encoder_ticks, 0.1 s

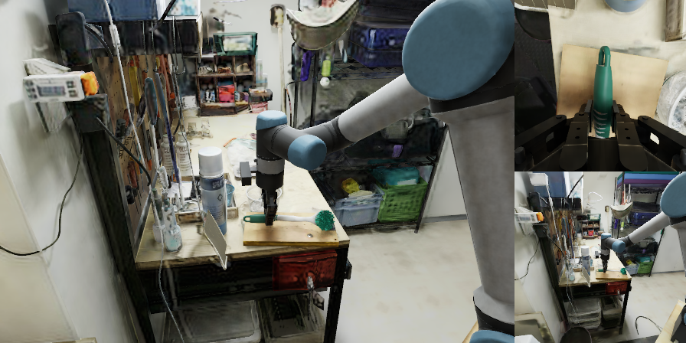R joints -189 -65 103 -130 -88 -60, 607 42 58, 2 2 -100, 77 -63 0, 19. Camera 88 599 595, 63 -63 -46, -71 -70 -3
-108,1311,3225,571,1042,1365,19

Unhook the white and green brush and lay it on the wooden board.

-106,1315,3223,572,1041,1366,0
